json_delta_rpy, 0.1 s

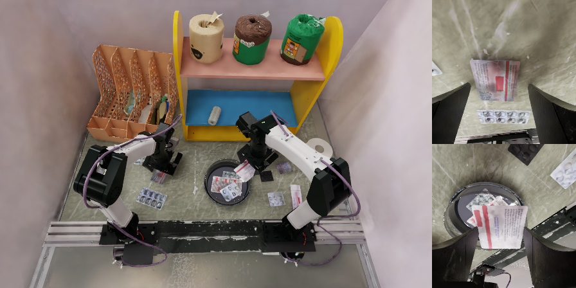R 220 -151 130, 8 -13 -99, -76 -64 2, 65. L 251 207 16, 14 -4 -99, -35 -94 -1, 85. Camera -175 24 944, 52 -5 -85, -2 -100 4

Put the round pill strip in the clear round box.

{"right": {"position": {"x": -0.9, "y": 12.3, "z": -4.1}, "rotation": {"roll": 0.0, "pitch": 0.0, "yaw": -0.7}, "grip": 0.60}}
